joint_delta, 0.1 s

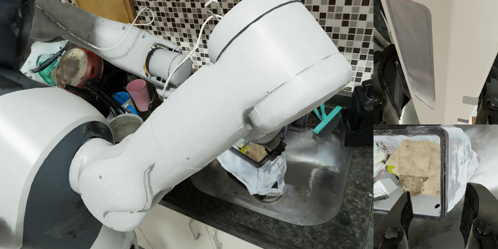R joints 82 -47 -106 -131 74 17 -2, 358 -345 87, 45 5 -89, -36 -91 -23, 47. L joints 140 109 -138 -78 -88 48 -43, 333 -68 84, -5 14 -99, -15 -98 -13, 62. Camera -171 -520 731, 57 46 -68, 45 -87 -21

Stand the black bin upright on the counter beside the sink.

R500500500500500500500499 L526509512509500497514460
